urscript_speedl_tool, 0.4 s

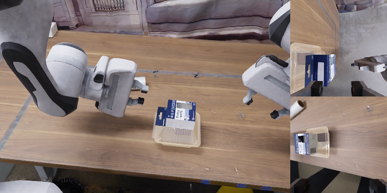R 304 510 487, -47 88 -3, 88 46 -14, 76. L -5 547 569, 97 23 -7, 23 -97 -4, 37. Camera 717, 0 70 72, 100 -1 0

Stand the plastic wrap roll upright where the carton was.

speedl(in_tool([0.000, 0.000, 0.000, 0.00, 0.00, 0.00]), a=5) # right
rq_move(0) # right
speedl(in_tool([-0.001, 0.000, -0.001, 0.00, 0.00, 0.00]), a=5) # left
rq_move(129) # left
